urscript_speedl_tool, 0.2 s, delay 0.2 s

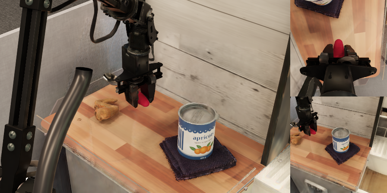R -10 474 716, 0 100 -1, -80 -1 -60, 22. Camera 549, 0 55 83, 100 0 0

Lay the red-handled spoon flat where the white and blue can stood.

speedl(in_tool([0.161, 0.107, 0.002, -0.02, 0.01, 0.00]), a=5)
rq_move(255)
